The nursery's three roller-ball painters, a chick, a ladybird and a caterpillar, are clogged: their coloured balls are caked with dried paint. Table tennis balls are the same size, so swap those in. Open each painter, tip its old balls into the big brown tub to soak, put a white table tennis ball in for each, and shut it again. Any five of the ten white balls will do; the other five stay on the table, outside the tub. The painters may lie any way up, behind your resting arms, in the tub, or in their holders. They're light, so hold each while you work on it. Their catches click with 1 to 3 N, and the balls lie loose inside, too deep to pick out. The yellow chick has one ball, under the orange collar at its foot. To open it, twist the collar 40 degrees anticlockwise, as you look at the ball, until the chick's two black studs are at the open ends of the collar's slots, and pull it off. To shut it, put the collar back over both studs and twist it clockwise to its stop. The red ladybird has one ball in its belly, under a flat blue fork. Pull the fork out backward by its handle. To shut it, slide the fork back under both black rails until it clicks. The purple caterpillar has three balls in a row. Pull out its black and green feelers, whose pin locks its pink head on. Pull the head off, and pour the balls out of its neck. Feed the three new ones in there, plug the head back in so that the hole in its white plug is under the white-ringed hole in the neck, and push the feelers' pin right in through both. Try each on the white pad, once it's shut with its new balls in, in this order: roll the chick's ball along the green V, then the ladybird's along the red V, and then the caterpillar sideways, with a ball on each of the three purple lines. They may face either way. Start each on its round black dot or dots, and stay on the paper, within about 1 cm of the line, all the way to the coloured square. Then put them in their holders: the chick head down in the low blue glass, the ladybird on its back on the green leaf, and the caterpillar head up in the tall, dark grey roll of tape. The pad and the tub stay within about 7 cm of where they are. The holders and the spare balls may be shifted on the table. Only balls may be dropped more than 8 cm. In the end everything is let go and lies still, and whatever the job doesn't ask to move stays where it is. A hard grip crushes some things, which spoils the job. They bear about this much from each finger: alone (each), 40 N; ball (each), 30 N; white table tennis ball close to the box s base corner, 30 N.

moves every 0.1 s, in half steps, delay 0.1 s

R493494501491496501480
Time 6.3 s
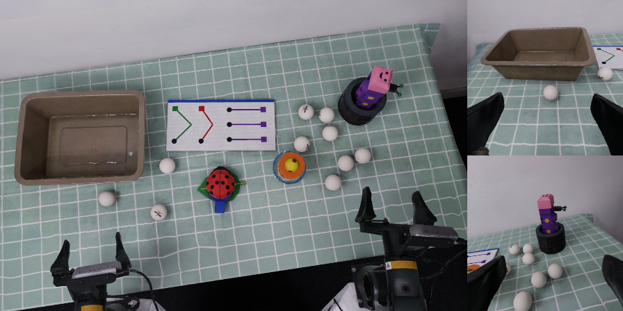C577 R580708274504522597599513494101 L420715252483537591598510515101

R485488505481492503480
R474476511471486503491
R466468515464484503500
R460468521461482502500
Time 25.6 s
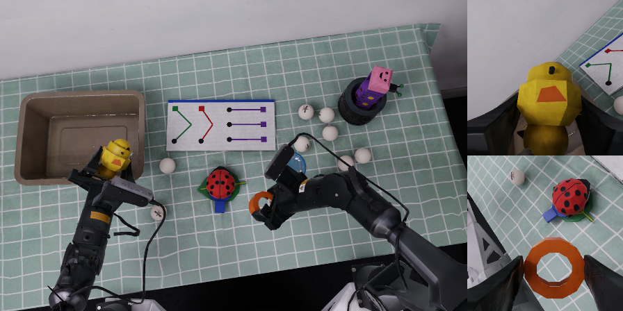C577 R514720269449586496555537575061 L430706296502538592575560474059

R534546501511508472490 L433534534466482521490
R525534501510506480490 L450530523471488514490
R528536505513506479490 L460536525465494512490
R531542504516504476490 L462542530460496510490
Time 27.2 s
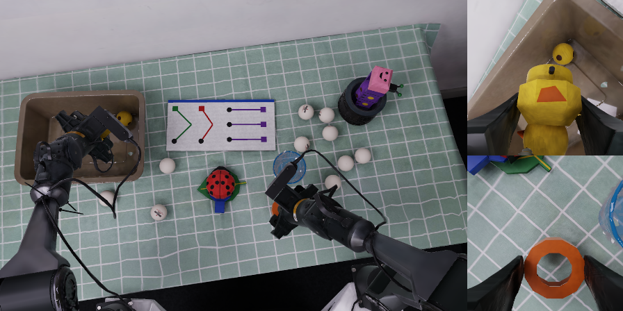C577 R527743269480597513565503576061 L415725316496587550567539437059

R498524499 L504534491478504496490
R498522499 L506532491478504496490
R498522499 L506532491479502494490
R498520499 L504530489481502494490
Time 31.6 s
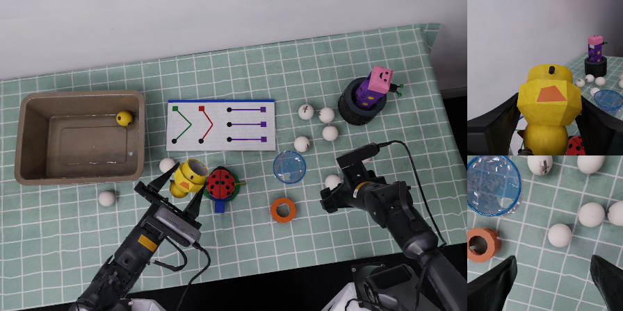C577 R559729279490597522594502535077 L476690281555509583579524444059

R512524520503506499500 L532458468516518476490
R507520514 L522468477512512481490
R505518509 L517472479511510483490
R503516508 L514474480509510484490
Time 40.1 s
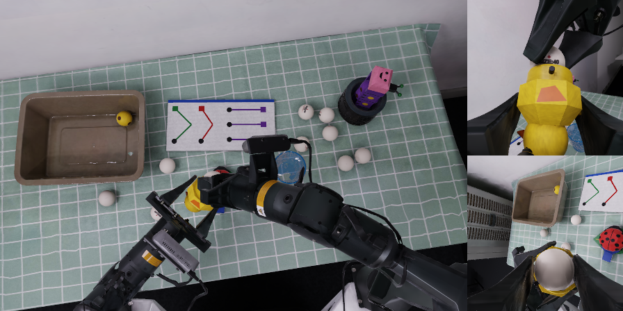C577 R487673274436571529576561521039 L484679272568487573574515434059

hold
hold
hold
R500498500500500500518
R500500500500500500518
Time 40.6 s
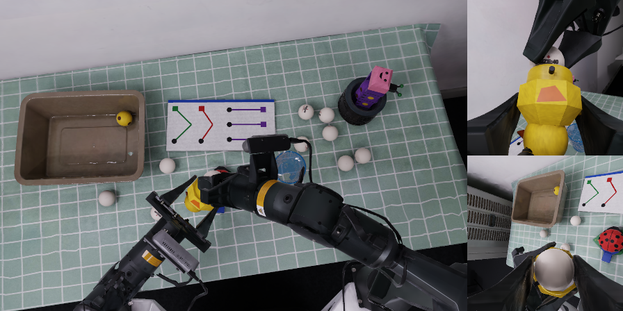C577 R487673275436571529577561522046 L484679272568487573574515434059

R500500500500500500510
hold
hold
hold
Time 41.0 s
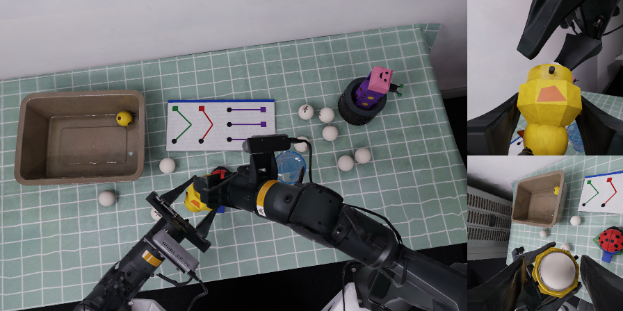C577 R487673275436571529577561522056 L484679272568487573574515434059

R515478512
R528458522
R551472523502494490500 L497514501500500506490
R568500514503486482500 L495530502500502515490
R568538497505480476500 L495544502500504522490
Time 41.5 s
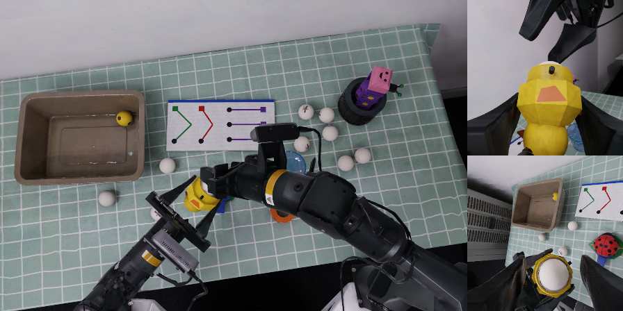C577 R493669279438573530579557525056 L483680272567488573574516435059

R560558485505476476500 L498552499499506525490
R552572478503476475500 L501554498498508527490
R550576477503478475500 L498554499496508526490
R548574476503478477500 L498556499496506526490
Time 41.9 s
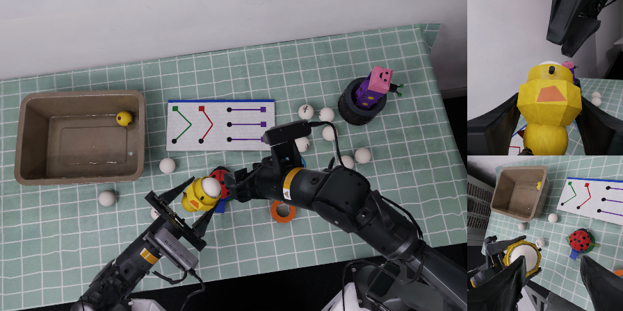C577 R502680277446580525582544537056 L482687272571497571569526432059

R548574476504478480500 L497556497494506526490
R533550483503484486500 L499544497496504520490
R532550485503486486500 L496544499496506520490
R534554485503484486500 L494548498497506523490
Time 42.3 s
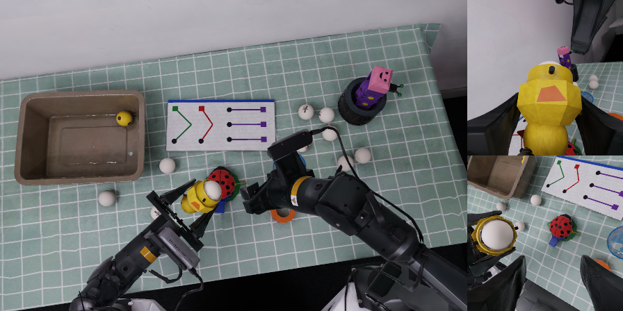C577 R509690274453586520582534546056 L482694272572506569564531430059

R542568482505482483500 L494554498497506525490
R533552487505486487500 L497544497497504518490
R533552487506486485500 L499528497497502512490
R537556489507484483500 L498516499499502508490
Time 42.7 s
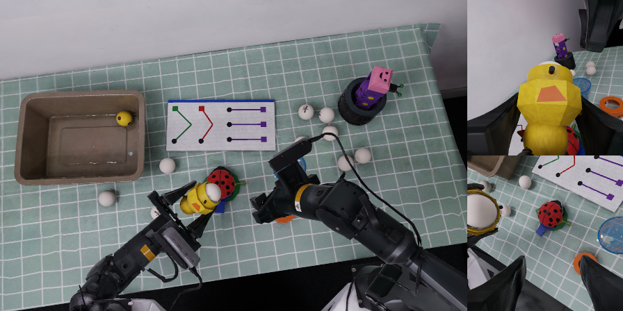C577 R514701272459589518580526554056 L481699272573513567560536428059

R545568485508480480500 L498512499
R533552487506484485500 L500510500
R533552487506484485500 L500508500
R536558486506482485500 L500506500
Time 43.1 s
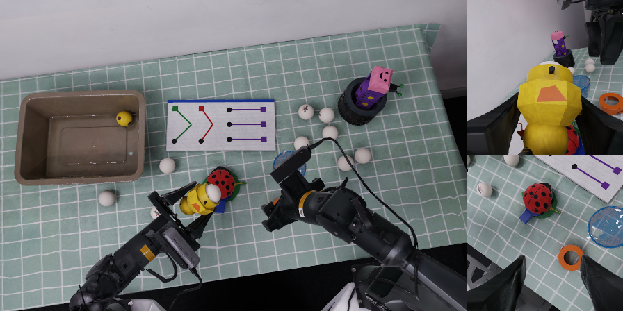C577 R520711270467593517577516562056 L481700272573514567559537428059

R542570482506480481500
R532552485504484484500
R529554488503486486500
R526560489503484486500
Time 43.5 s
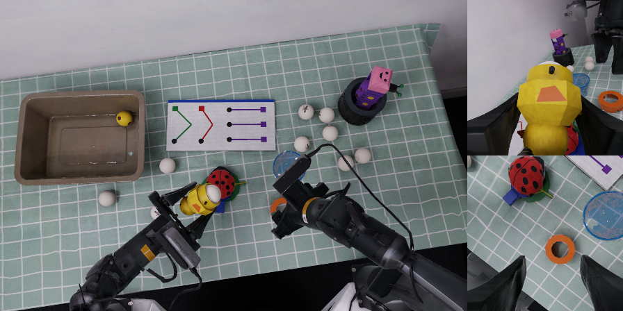C577 R526720268474595516572508569056 L481701271573515566558537427059

R528566490503484486500
R524560488503486488500
R513552494501492492500
R504544500500496496500
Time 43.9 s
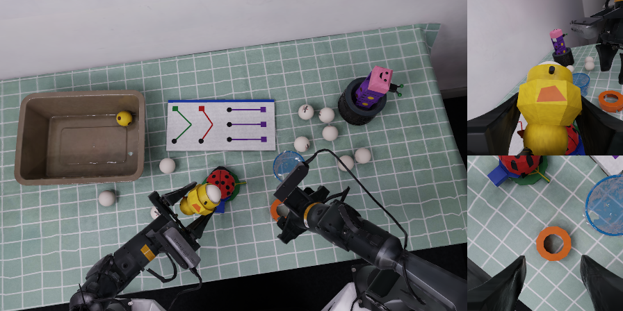C577 R529729267479596516567502574056 L481701271573515566558537428059

R499536502
R500530500
R503526499
R503526499
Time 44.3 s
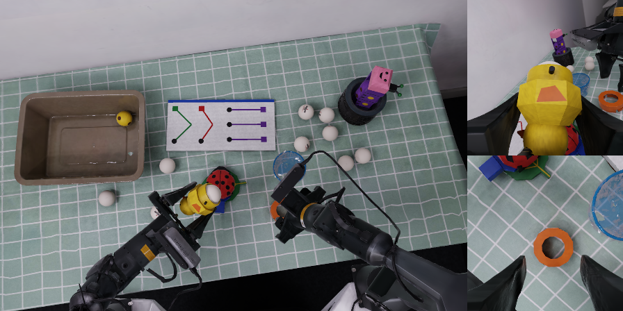C577 R528734267479596516566502575056 L481701271573515566558537428059

R503524499
R503524499
R503522497
R506516496
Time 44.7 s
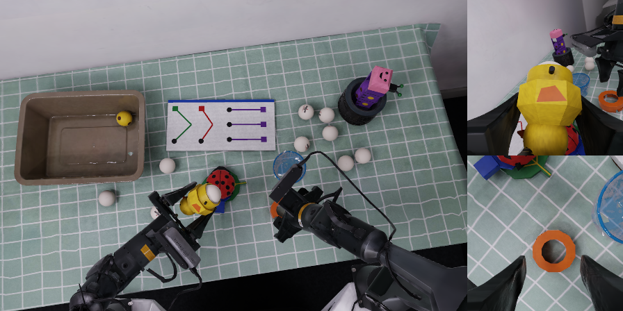C577 R528737268478596516566502575056 L481701271573515566558537428059

R506510496
R506508496
R506508496
R507506494
R507506494
R506506496
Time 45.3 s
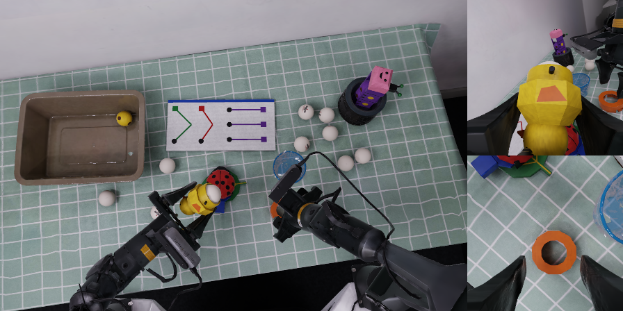C577 R528738268479596516566502575056 L481701271573515566558537428059

R505504498
hold
hold
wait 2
R499512504501498498525
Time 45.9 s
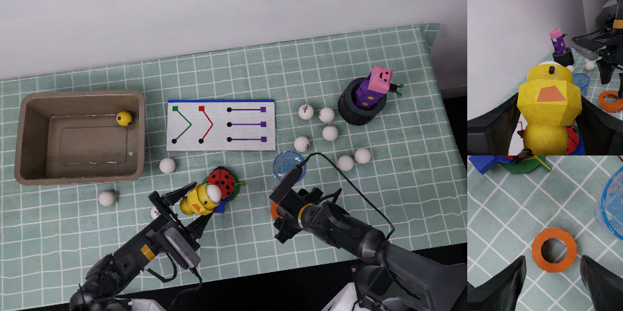C577 R528738267479597516566502575056 L481701271573515566558537428059

R496526505501498498525
R493532508500500500512
R493528508
R493522508
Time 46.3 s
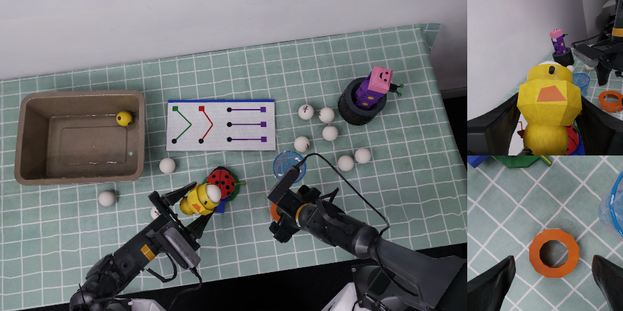C577 R528743268481597515565501576080 L481701271573515566558537428059

R493514506
R493512506
R495512507
R496514505
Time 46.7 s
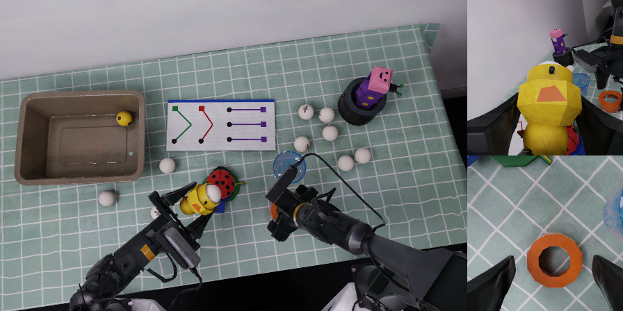C577 R527746268480597515565502576080 L481701271573515566558537428059

R496516505
R496514505
R496508505
R497502503
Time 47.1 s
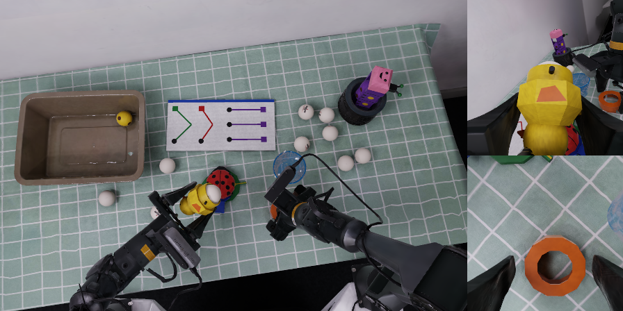C577 R527748269480597515565502576080 L481701271573515566558537428059

hold
hold
R499500502502500501490
R500500500500500500490
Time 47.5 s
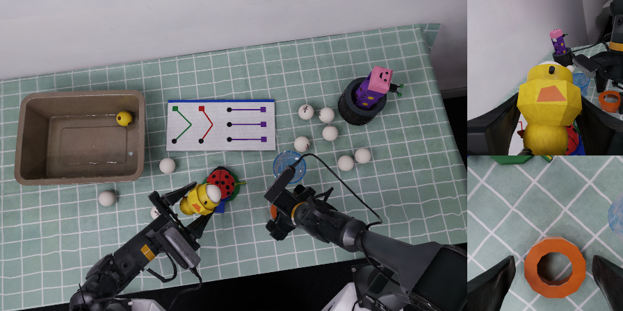C577 R527748269480597515565501576076 L481701271573515566558537428059

R501500498500500500481
R501500498500500500481
R501500498500500500481
R501500498500500500481
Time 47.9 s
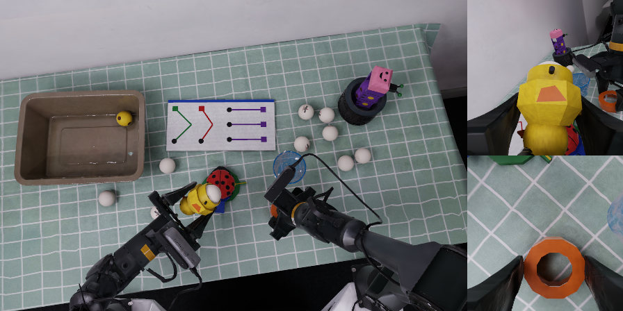C577 R527748269480597515565501576061 L481701271573515566558537428059

R501500498500500500490
R500500500500500500490
R501472498500500500490
R501444498
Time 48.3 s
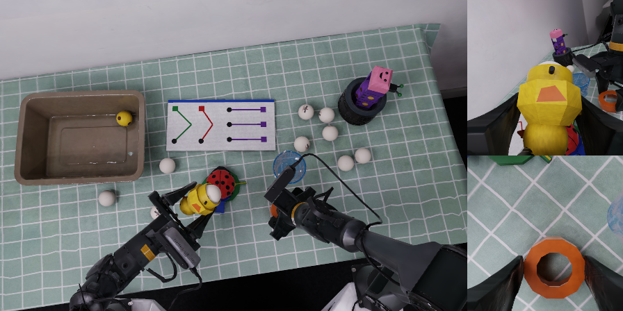C577 R527748269480597516565501576061 L481701271573515566558537428059

R496416500493500506490
R485400505489500513490
R470400505483498526490
R461406502479496537490
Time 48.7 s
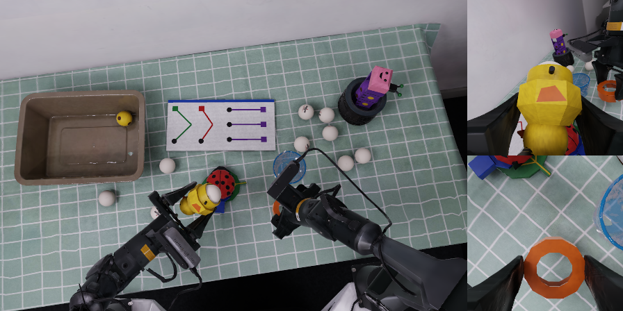C577 R526735269476596511565508575061 L481701271573515566558537428059

R451410504480494544490
R443410508483492549490
R442406511488490551490
R440404515490490552490
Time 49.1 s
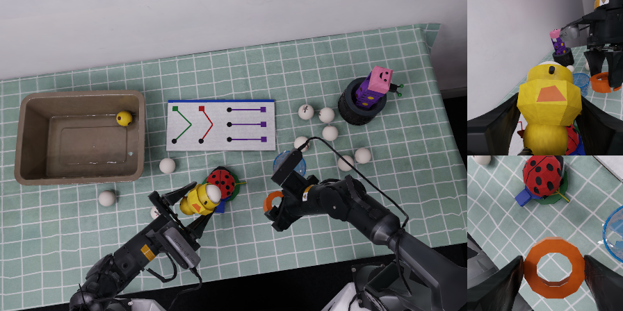C577 R519723271454589500559531574061 L481701271573515566558537428059

R440400515491488555490
R440398515489488554490
R441400513489488554490
R444402512487488553490
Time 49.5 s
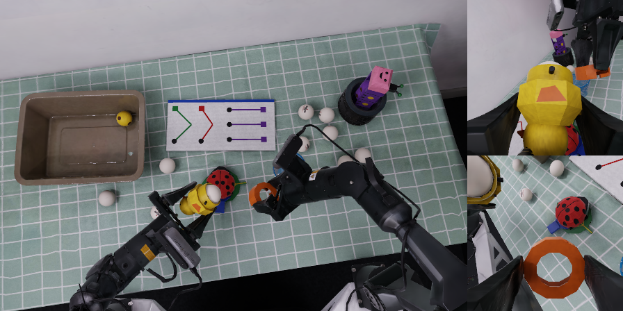C577 R510710274431572493545550574061 L481701271573515566558537428059

R445402513489490554490
R445400515491490555490
R442408511492490553490
R441418509493490549490
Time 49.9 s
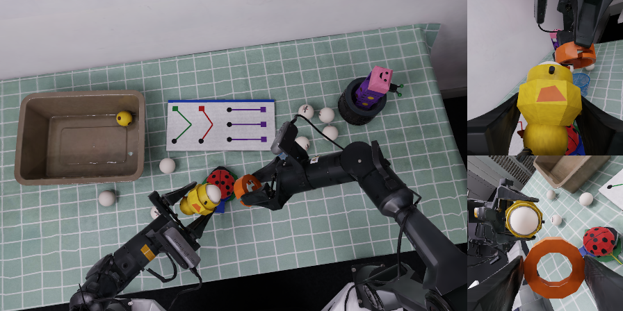C577 R502698276415551486528565571061 L481701271573515566558537428059

R448446501497492535490
R457466496501494524490
R463480490502494516490
R473486493503496510490
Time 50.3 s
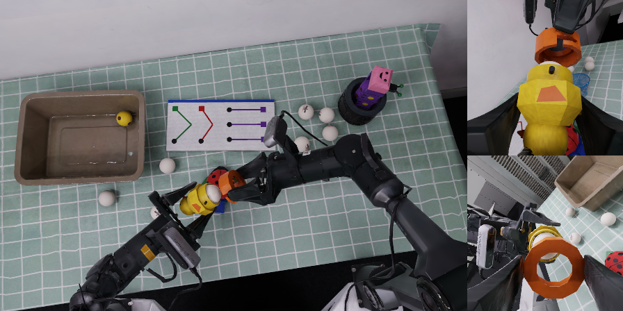C577 R495694276410540483517569570061 L481701271573515566558537428059

R478490496501498507490
R480492496501500507490
R480494496501500507490
R480496496501500507490
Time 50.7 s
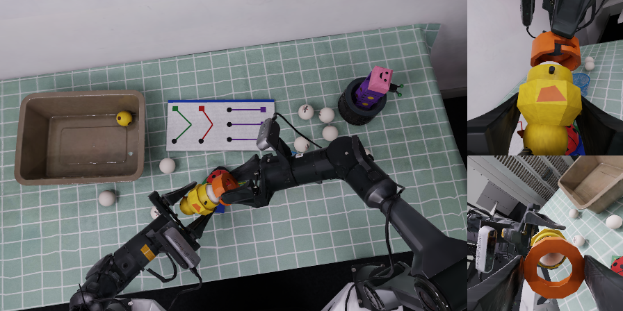C577 R492694275409539483517569570061 L481701271573515566558537428059

R483496495
R486492497
R490490498
R494488500
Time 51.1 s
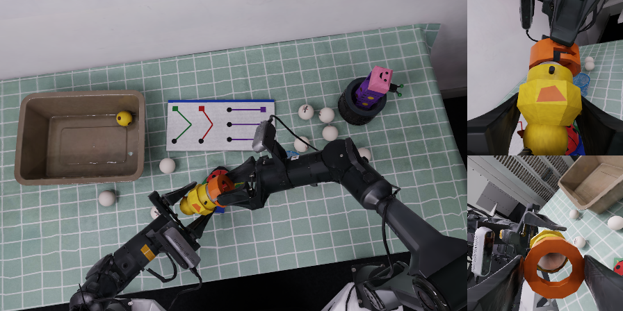C577 R491695275409539484517569570061 L481701271573515566558537428059

R494488500
R494488500
R494488500
R496490499
R496492499
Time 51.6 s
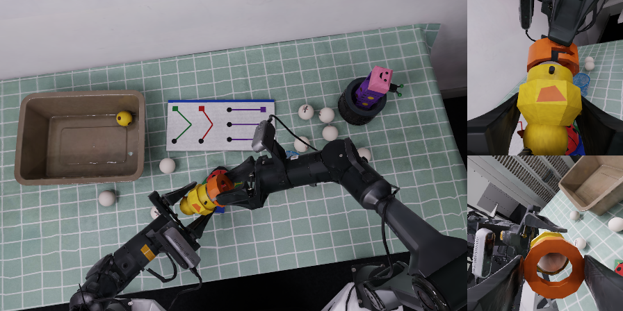C577 R490695275409537484516569570061 L481701271573515566558537428059

R499494497
R499496497
R499496497
R499496497
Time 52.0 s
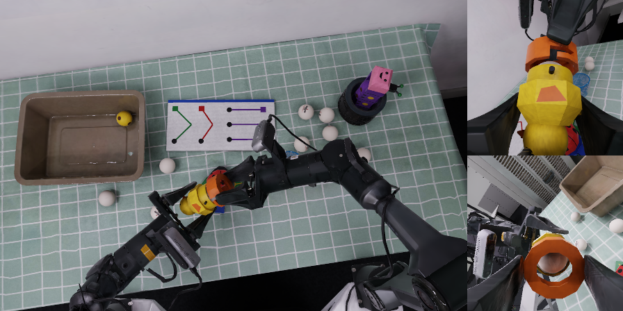C577 R490695275408537484515569570061 L481701271573515566558537428059

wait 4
R499498502
R499498504
hold
R499498502
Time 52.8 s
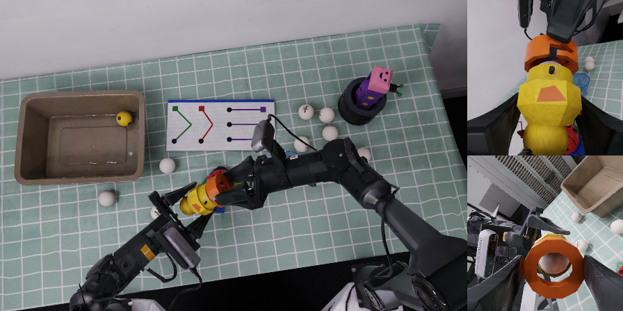C577 R490694275408536484515569571061 L481701271573515566558537428059

R497500501
hold
R496504499
R496506499
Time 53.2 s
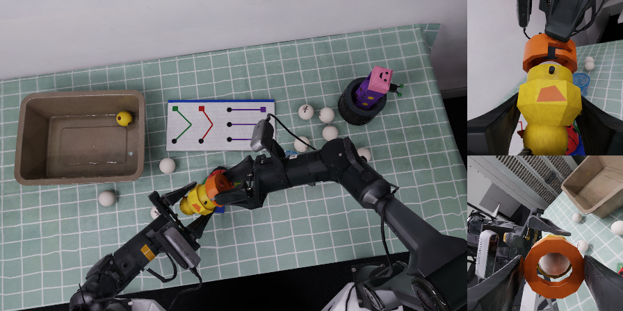C577 R490694275408536483514569571061 L481701271573515566558537428059

R494506500
R496508500
R495510502
R495510502
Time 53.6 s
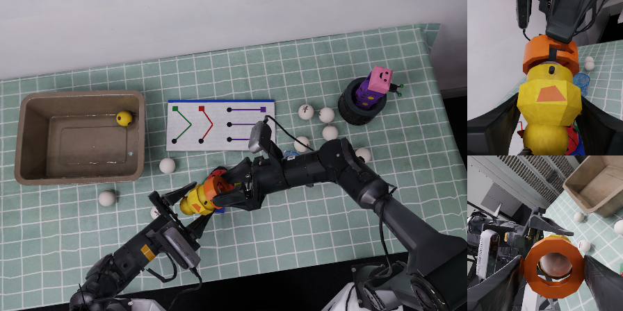C577 R489694274408536482513570570061 L481701271573515566558537428059

R491512501
R488516502
R487518499
R485518494
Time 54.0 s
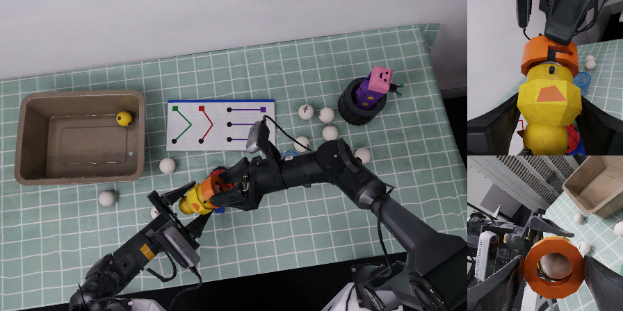C577 R487695274408536483514569571061 L480702272572516567559537428059

R484520491 L503494497
R500500500500500500490 L506492496
R500500500 L509490495502504494490
L511488494504504495490
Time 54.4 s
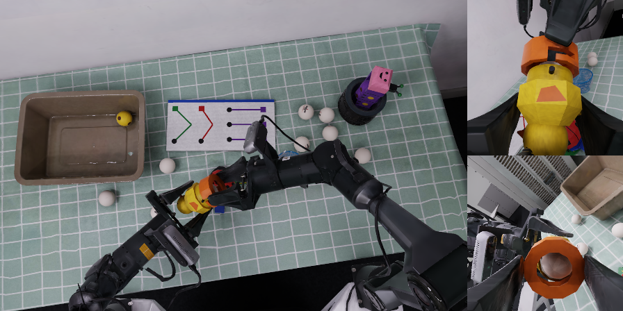C577 R487695275408536484515568571061 L480702272571517568559537428059

L509490495503504497490
L509490495
L506490496
L506492496
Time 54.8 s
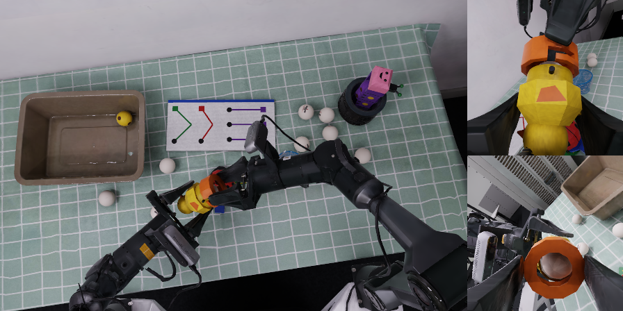C577 R487695275408536484514569571061 L480702272571517568559537428059

R504500500 L506492496
R511500500 L506492496
R513500501499502497490 L506492496
R517500500 L503494499
R521500502
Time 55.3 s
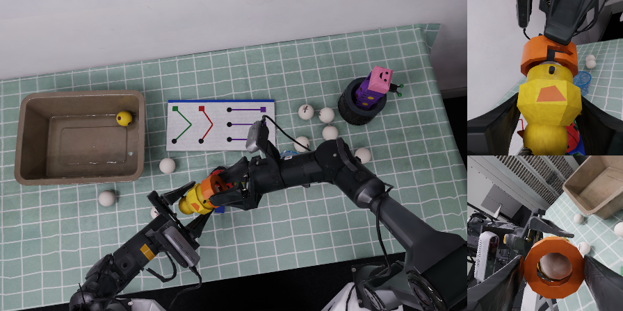C577 R488694274408535483514570571061 L481701272573516567559537428059

R519502501
R514506501 L497502503
R511508500 L494506504
R510508497 L491508505
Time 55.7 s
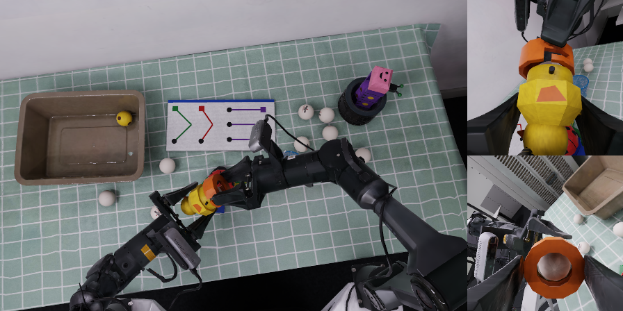C577 R489694275408535483514569571061 L482700271574514566557537427059

R510508497 L492508503
R510508497 L492508503
R509506499 L492508503
R506504502 L494510504
R503502503 L494508504
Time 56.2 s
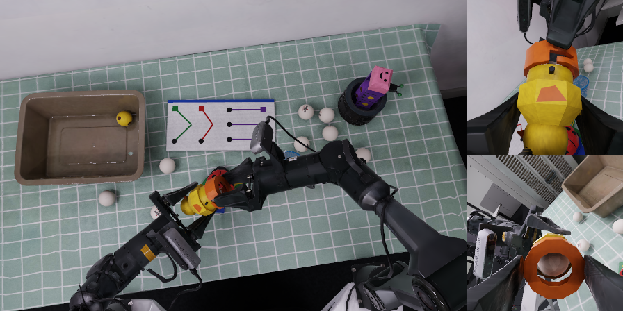C577 R490695274408536483515569571061 L482700271574514566558537427059

L495508502
L497506501
L498504499
L498504499
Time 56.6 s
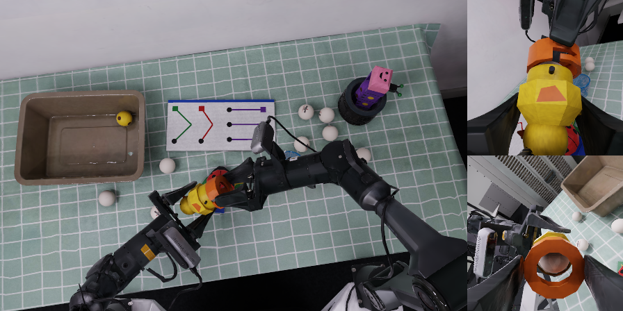C577 R490695274408537484515569571061 L481701272573515566558537428059

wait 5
R497498501
R497496503
R497496503499500497490
R497496503
R495494502
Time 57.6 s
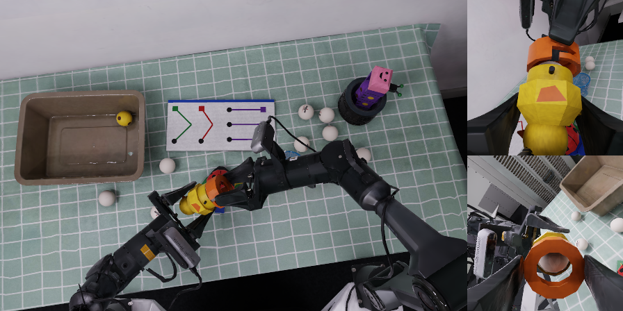C577 R490695274409538484517570570061 L481701272573515567558537428059

R493494501
R491496501
R491498501
R490500498
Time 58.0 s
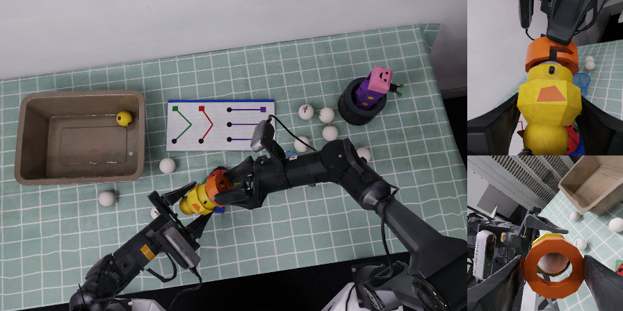C577 R490695275409538485517570570061 L481701272573515567558537428059

R490502498
R486504497
R484506498
R486506499
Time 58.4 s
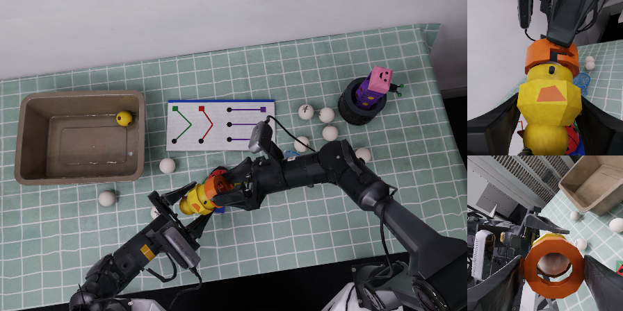C577 R489695274409538484517569571061 L481701272573515567558537428059

R484508498
R482510497
R486508497
R486510497
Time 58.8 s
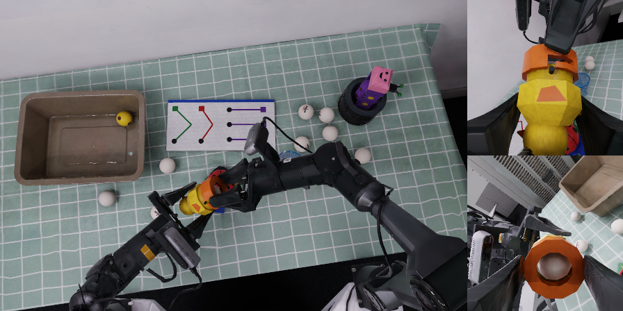C577 R487696274409538485517568571061 L481701272573515566558537428059

R484512496
R487510495
R491508496
R493506497
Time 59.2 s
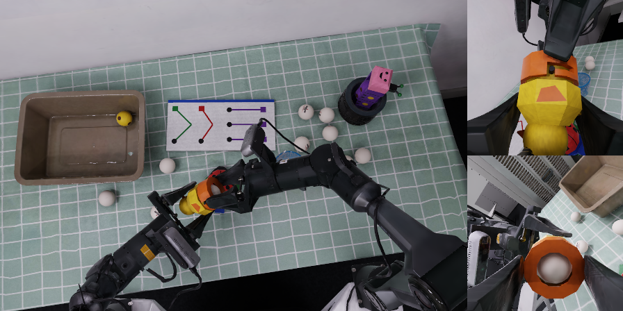C577 R486697273409539485517568571061 L481701272573515567558537428059

R494506498
R494506498
R494506498
R496504499
hold
